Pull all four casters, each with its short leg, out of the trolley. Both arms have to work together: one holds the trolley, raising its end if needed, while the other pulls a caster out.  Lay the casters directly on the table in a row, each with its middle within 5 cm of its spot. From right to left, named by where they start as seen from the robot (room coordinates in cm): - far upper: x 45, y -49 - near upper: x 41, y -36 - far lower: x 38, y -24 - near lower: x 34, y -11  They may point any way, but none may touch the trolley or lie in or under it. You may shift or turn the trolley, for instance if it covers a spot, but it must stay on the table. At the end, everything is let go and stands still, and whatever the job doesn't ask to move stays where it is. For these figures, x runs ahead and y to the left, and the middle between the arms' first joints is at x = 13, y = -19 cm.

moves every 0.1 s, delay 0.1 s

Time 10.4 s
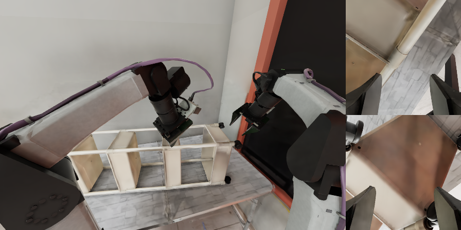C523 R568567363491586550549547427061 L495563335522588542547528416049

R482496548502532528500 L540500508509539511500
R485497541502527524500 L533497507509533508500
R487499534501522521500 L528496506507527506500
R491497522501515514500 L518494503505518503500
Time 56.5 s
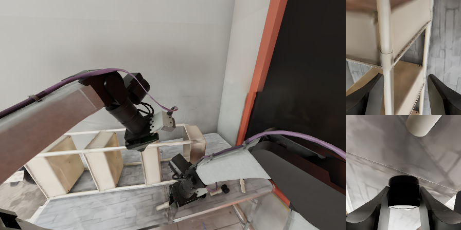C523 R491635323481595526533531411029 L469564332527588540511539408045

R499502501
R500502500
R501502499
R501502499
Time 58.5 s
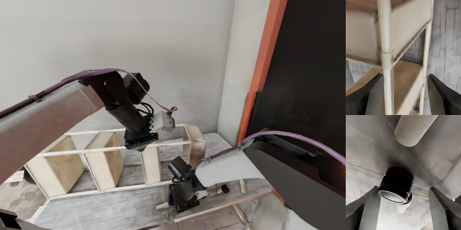C523 R492636322482595526533530410050 L468564332527588540511539408045

R562441498502499502500
R578453498
R581468492497495499500
R566482487495492499500
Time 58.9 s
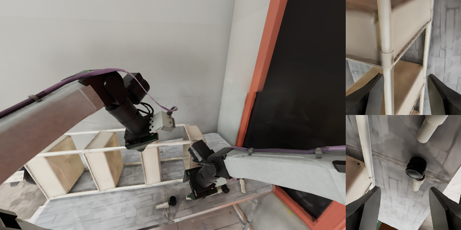C523 R511618327482593533525537410050 L468564332527588540511539408045

R549488485495490500500
R523492484496488501500
R506492488498489502500
R497491492501491503500
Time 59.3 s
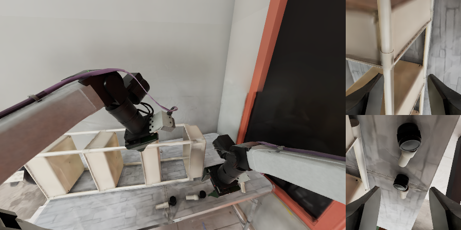C523 R528616324485595527527530409050 L468564332527588540511539408045

R495490497502494504500
R495489499503495504500
R495489500503496504500
R496490501503497504500
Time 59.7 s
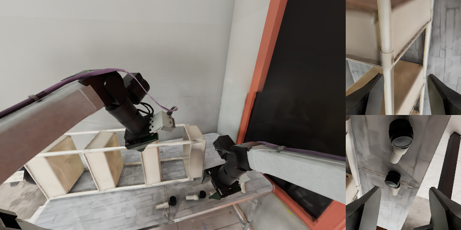C523 R528616322483595525532530410050 L468564332527588540511539408045

R498492502502499503500
R499495503
R500496503
R500497503
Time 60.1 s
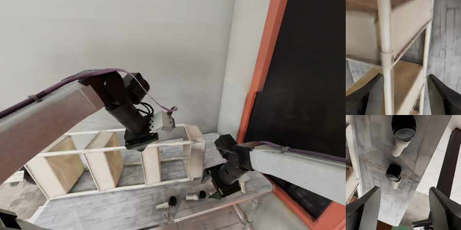C523 R527615322480594526533532411050 L468564332527588540511539408045

R500498502
hold
hold
hold
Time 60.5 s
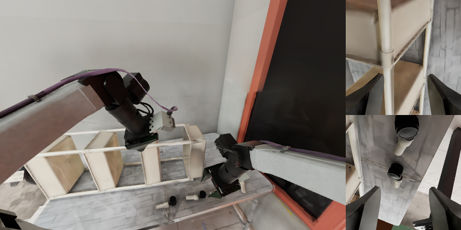C523 R527614323480594527532532411050 L468564332527588540511539408045

hold
hold
hold
hold
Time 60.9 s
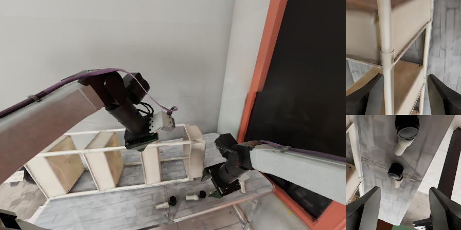C523 R527614323480594527532532411050 L468564332527588540511539408045

hold
hold
hold
hold
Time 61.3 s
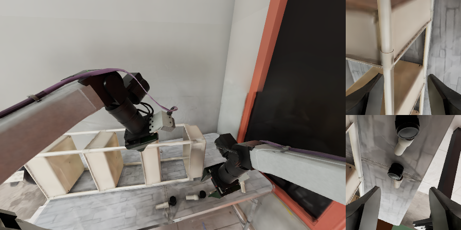C523 R527614323480594527532532411050 L468564332527588540511539408045

hold
hold
hold
hold
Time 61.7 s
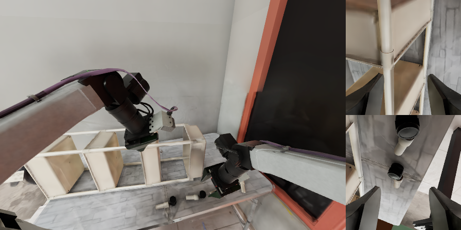C523 R527614323480594527532532411050 L468564332527588540511539408045

done
